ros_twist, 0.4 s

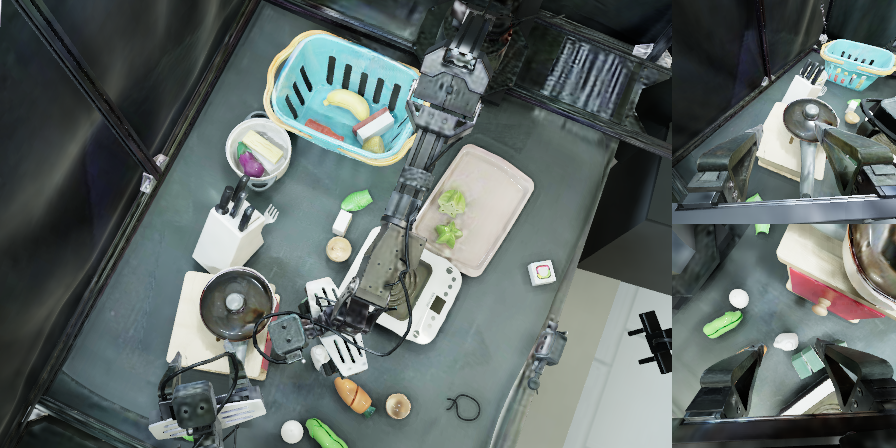R 27 167 97, 25 39 -89, 71 -69 -11, 62. L 163 249 217, 54 -75 -37, -80 -59 2, 62. Camera -47 257 1250, 11 -24 -96, -91 -41 0

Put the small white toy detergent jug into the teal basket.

right_twist: {linear: {x: -0.006, y: 0.021, z: -0.017}, angular: {x: 0.00, y: 0.00, z: 0.00}}
right_gripper: {position: 0.062}
left_twist: {linear: {x: 0.000, y: 0.000, z: 0.000}, angular: {x: 0.00, y: 0.00, z: 0.00}}
left_gripper: {position: 0.062}
